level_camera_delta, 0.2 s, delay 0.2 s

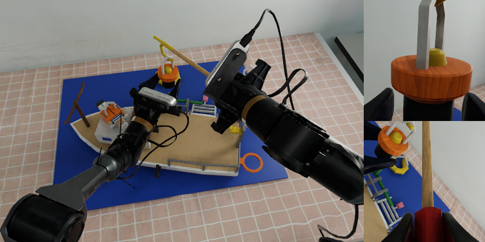R 83 410 344, -26 51 82, 55 -63 56, 21. L -37 543 472, 44 -12 89, 90 1 -44, 53. Camera 779, 0 84 54, 100 0 0

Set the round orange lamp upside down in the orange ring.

R500500500500500500479 L499502501499499501447
